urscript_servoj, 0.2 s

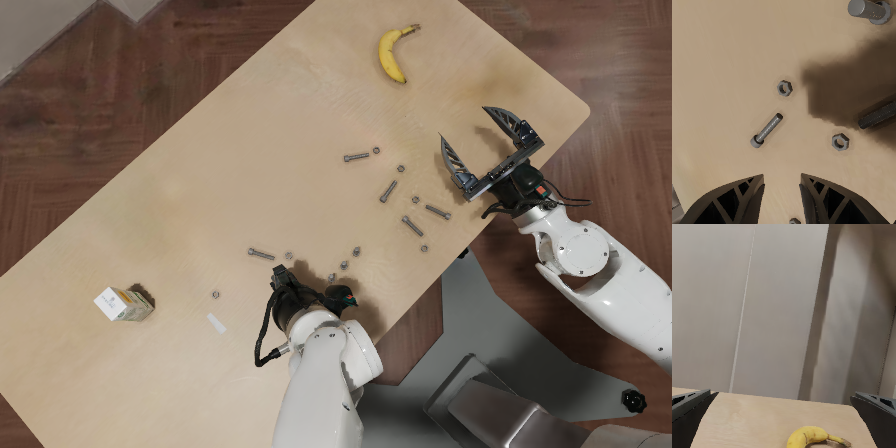R joints -105 -86 90 -105 -7 -5 -8, 504 -234 182, 99 -9 11, -10 -98 16, 79. L joints -7 -53 41 -96 -23 36 -12, 541 161 87, 60 -4 -80, -76 28 -58, 20. Camera 409 138 892, 17 -15 -97, -69 -73 -1
servoj([-1.8315, -1.5081, 1.5686, -1.8359, -0.1176, -0.0856, -0.1468]) # right
rq_move(0) # right
servoj([-0.1158, -0.9197, 0.7239, -1.6743, -0.3996, 0.6300, -0.2090]) # left
rq_move(192) # left

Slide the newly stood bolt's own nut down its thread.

servoj([0.0402, -0.8528, 0.5090, -1.5865, -0.6800, 0.7265, -0.0814]) # left
rq_move(188) # left
